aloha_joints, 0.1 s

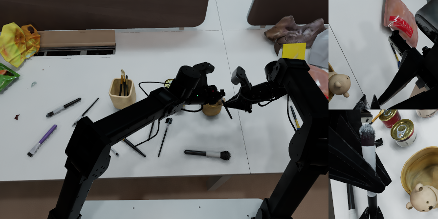R joints -7 115 94 -79 -52 -66, 369 -210 135, -3 81 -59, 80 -33 -50, 7. L joints -45 127 102 -5 23 -43, 393 -185 155, 27 -84 -46, -38 -53 76, 6. Camera -10 7 849, 45 0 -89, -1 -100 0
[-0.784, 2.224, 1.776, -0.084, 0.396, -0.754, 0.07, -0.127, 1.998, 1.649, -1.375, -0.907, -1.151, 0.08]

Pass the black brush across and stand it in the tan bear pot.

[-0.785, 2.224, 1.776, -0.083, 0.392, -0.756, 0.00, -0.127, 1.998, 1.649, -1.373, -0.907, -1.151, 0.00]
